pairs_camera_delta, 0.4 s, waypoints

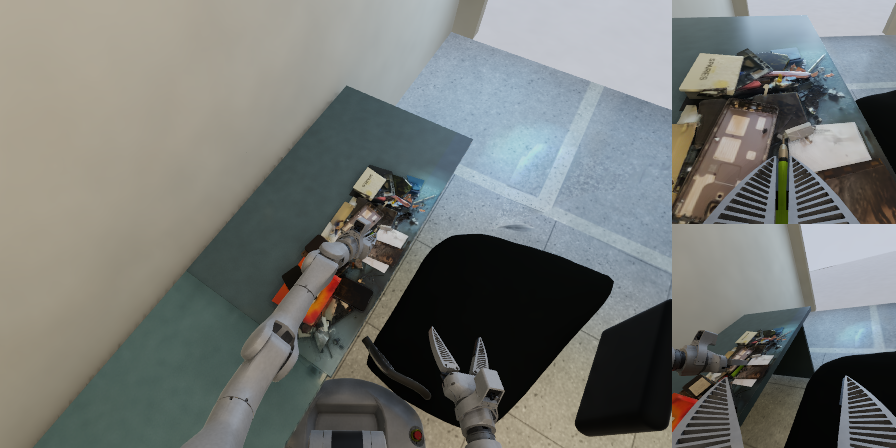R 303 287 1041, 2 -61 79, 96 24 16, 119. L 124 37 1429, 44 -18 88, 81 50 -30, 10. Camera 1279, -1 -50 -87

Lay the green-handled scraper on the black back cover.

R: grip=-1 | L: position x=+2 y=-2 z=-5 rotation rx=+0.0 ry=+0.2 rz=+0.1 grip=-7
